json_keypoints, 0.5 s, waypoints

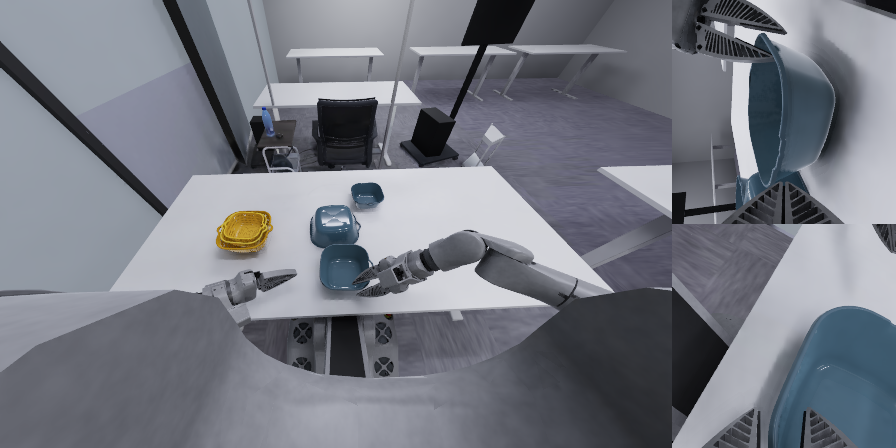R 116 -46 62, 1 64 -77, 87 36 32, 28. L 151 170 98, 47 -82 -31, -16 27 -95, 0. Base. Head 0 51. Camera -113 25 672, 63 0 -77, 0 -100 -1
{"right": {"points": [114.6, -123.1, 154.3, 95.4, -55.2, 54.3, 137.3, -37.7, 69.6]}, "left": {"points": [94.3, 269.0, 135.3, 149.4, 172.7, 88.3, 152.5, 167.3, 107.3]}, "base": [0.0, 0.0, 0.000], "head": [0.000, 0.883]}

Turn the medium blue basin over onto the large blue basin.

{"right": {"points": [115.2, -121.3, 155.5, 93.6, -54.2, 54.9, 139.5, -34.9, 71.7]}, "left": {"points": [94.3, 268.7, 134.8, 149.6, 172.7, 87.6, 152.9, 167.4, 106.6]}, "base": [0.0, 0.0, 0.001], "head": [0.000, 0.881]}
